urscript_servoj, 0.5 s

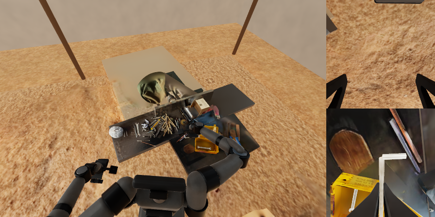R joints -66 51 -75 -99 -4 27 -66, 447 -204 83, -1 0 -100, 98 18 -1, 5. L joints -93 132 -110 -133 -20 -3 -64, 125 370 140, 1 0 -100, -100 0 -1, 89. Camera -117 -14 1102, 64 3 -77, 6 -100 1
servoj([-1.1596, 0.8968, -1.3047, -1.7333, -0.0647, 0.4773, -1.1530]) # right
rq_move(240) # right
servoj([-1.6291, 2.2954, -1.9250, -2.3299, -0.3507, -0.0544, -1.1224]) # left
rq_move(2) # left

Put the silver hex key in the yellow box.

servoj([-1.1517, 1.0662, -1.3076, -1.7421, 0.0080, 0.4827, -1.0946]) # right
rq_move(255) # right
